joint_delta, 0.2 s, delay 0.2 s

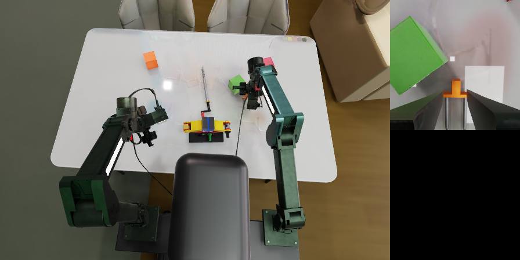R joints 9 161 145 -61 3 -171, 573 -185 41, 22 0 -98, -3 -100 0, 32. L joints 5 91 56 -33 11 69, 351 248 153, 37 -19 -91, 87 42 27, 60. Camera 46 49 949, 34 2 -94, 3 -100 -1

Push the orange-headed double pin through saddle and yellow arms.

R500505473538503502499 L500500500500500500501
